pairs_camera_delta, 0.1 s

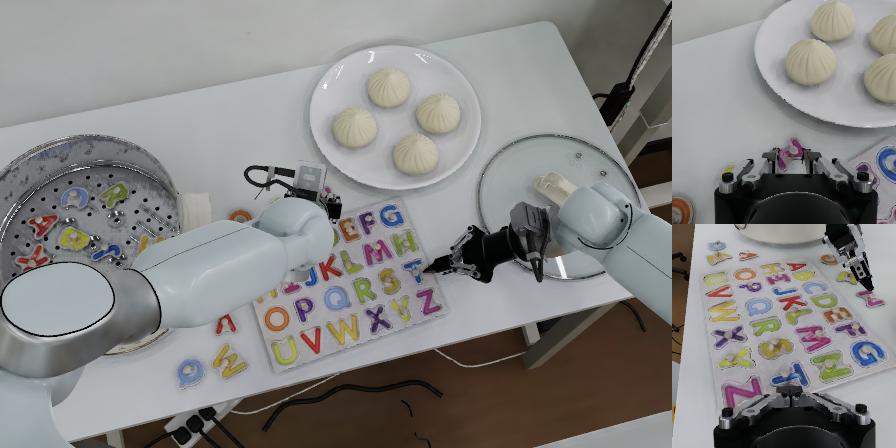R 153 79 1127, -72 30 63, -3 -91 41, 0. L -27 -50 1160, 10 -21 97, 98 17 -7, 25. Camera 1071, 0 -42 -91

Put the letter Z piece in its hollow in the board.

R: position x=+1 y=+2 z=+2 rotation rx=-0.2 ry=+0.4 rz=+0.0 | L: position x=+6 y=+11 z=-3 rotation rx=+0.7 ry=-1.6 rz=-5.1
